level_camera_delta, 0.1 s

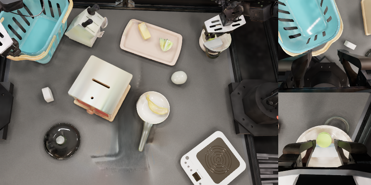R 359 749 480, -4 99 14, 95 -1 31, 39. L -302 593 314, 11 99 13, 74 1 -67, 52. Camera 781, 9 95 30, 100 -10 0

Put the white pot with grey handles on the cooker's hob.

R517445505502497505499 L500500500500500500500
